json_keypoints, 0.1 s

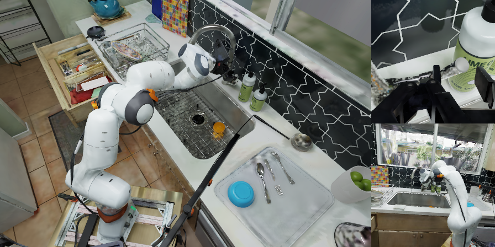R 704 -476 402, 28 -76 -58, -94 -35 0, 44. Camera -243 -364 1238, 58 9 -81, 16 -99 0
{"arm": {"points": [669.5, -384.4, 471.8, 733.7, -464.5, 401.8, 673.7, -487.2, 402.1]}}

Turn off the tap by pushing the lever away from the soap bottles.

{"arm": {"points": [682.8, -401.4, 454.8, 747.2, -482.0, 385.6, 687.4, -504.6, 386.0]}}
